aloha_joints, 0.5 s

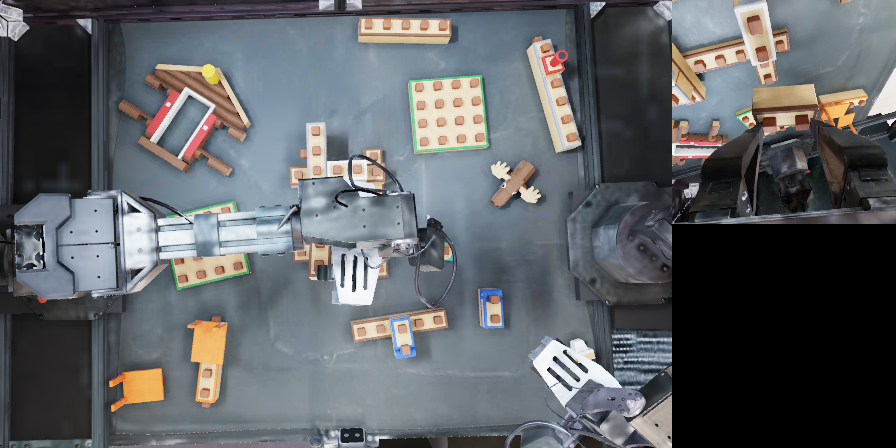R joints 44 -17 36 0 70 1, -178 -291 140, -1 -1 -100, -71 -70 1, 57. L joints 4 34 -35 -9 112 6, -3 41 175, -15 36 -92, -98 6 18, 45. Camera -8 15 856, 7 1 -100, -3 -100 -1
[0.068, 0.588, -0.606, -0.155, 1.959, 0.112, 0.69, 0.772, -0.296, 0.622, -0.001, 1.224, 0.013, 0.88]

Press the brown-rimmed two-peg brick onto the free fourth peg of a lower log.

[-0.007, 0.634, -0.485, -0.039, 1.851, -0.054, 0.00, 0.772, -0.296, 0.622, -0.001, 1.224, 0.013, 0.89]
